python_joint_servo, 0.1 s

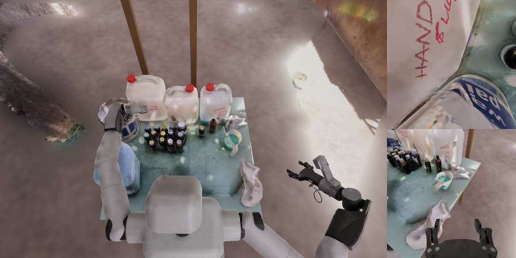R joints -74 48 83 -97 47 19 73, 264 -522 300, 70 42 -58, 51 -86 -2, 70. L joints -81 22 118 -20 -29 14 -48, 676 405 105, 39 19 -90, -86 -28 -42, 40. Camera -81 -38 1298, 49 0 -87, -1 -100 -1
right.servo_j([-1.284, 0.840, 1.443, -1.688, 0.813, 0.335, 1.266])
right.gripper.move(0.070)
left.servo_j([-1.420, 0.391, 2.066, -0.352, -0.513, 0.246, -0.831])
left.gripper.move(0.040)

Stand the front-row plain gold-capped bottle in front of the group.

left.servo_j([-1.503, 0.454, 2.061, -0.415, -0.520, 0.203, -0.934])
left.gripper.move(0.041)
